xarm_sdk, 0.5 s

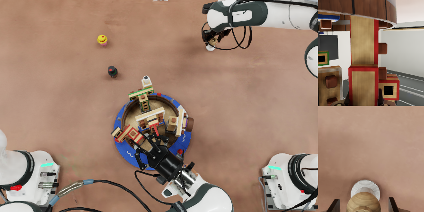R 628 -267 46, 0 0 -100, 31 -95 0, 66. L 101 78 223, 64 77 -1, -77 64 1, 32. Camera 0 1 849, 32 1 -95, 1 -100 0
right.set_servo_cartesian([627.5, -267.3, 46.2, -179.9, 0.1, 17.8])
right.set_gripper_position(629)
left.set_servo_cartesian([100.7, 78.3, 223.3, 147.8, 89.2, -162.3])
left.set_gripper_position(305)

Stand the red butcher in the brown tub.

right.set_servo_cartesian([627.6, -267.3, 46.3, -180.0, 0.0, 17.8])
right.set_gripper_position(634)
left.set_servo_cartesian([101.6, 77.5, 219.6, 139.6, 89.6, -170.2])
left.set_gripper_position(4)
